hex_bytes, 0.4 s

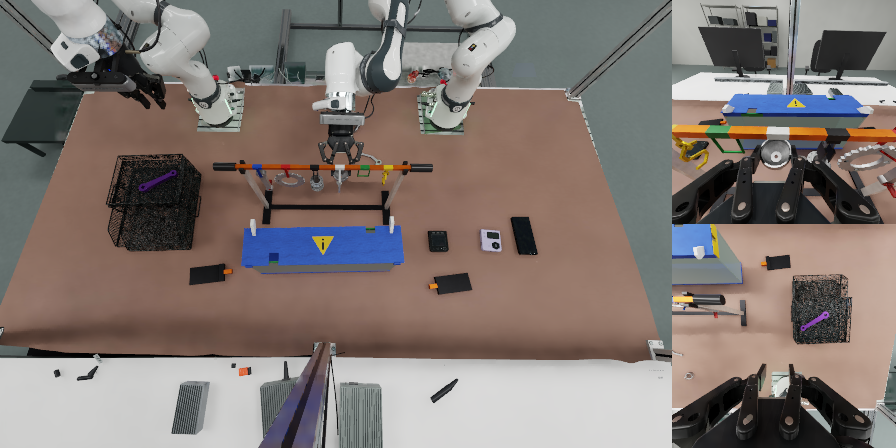R -501 612 551, 0 100 0, -100 0 2, 40. L 19 763 421, 1 56 -83, -100 0 -1, 50. Camera 1050, 0 95 31, 100 0 0

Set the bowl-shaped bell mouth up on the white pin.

8008008008008008008B68077F8823800800800E30
